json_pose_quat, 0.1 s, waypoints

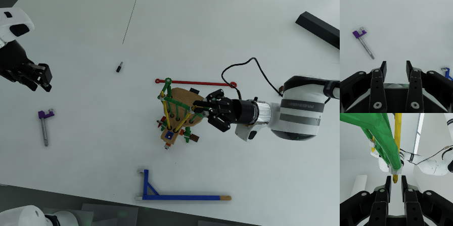R 398 -41 303, -18 93 31, -98 -18 -1, 19. L 392 417 312, 0 0 -100, 5 -100 0, 40. Camera 140 8 756, 45 5 -89, 14 -99 1
{"right": {"position": [0.398, -0.041, 0.303], "rotation": [0.519, -0.452, 0.373, 0.622], "gripper": 0.019}, "left": {"position": [0.392, 0.417, 0.312], "rotation": [0.002, 1.000, 0.023, -0.001], "gripper": 0.040}}

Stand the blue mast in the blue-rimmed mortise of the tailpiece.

{"right": {"position": [0.398, -0.043, 0.304], "rotation": [0.520, -0.452, 0.375, 0.621]}, "left": {"rotation": [0.006, 1.000, 0.021, 0.001]}}
